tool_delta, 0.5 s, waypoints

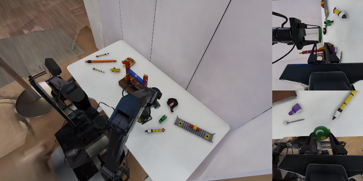R 26 780 345, -13 99 1, 51 8 -85, 52. L -28 784 341, 95 10 30, -11 99 3, 27. Camera 900, 0 82 57, 100 0 0

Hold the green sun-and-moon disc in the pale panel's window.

R500500500500500500459 L501500535499499499499
